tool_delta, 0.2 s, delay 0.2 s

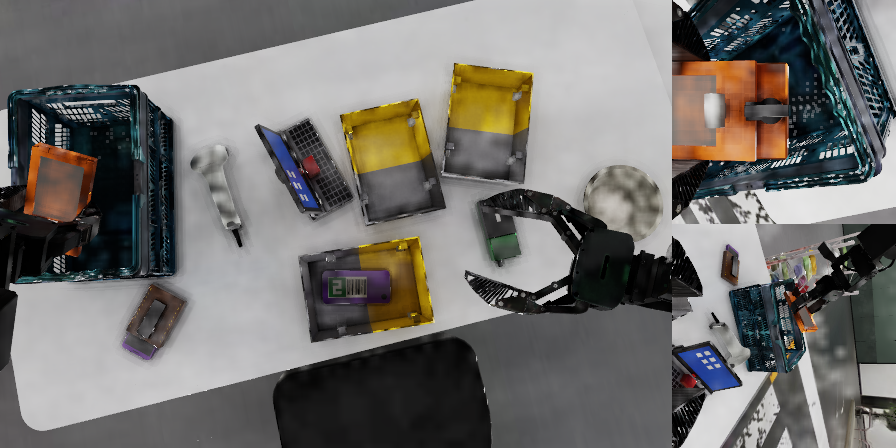R 159 545 45, -90 34 27, 29 0 96, 76. L -399 648 109, -14 85 50, -93 -29 23, 77. Camera 853, -1 99 12, 100 1 0

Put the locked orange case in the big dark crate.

R500500500500500500501 L520491546496496497459
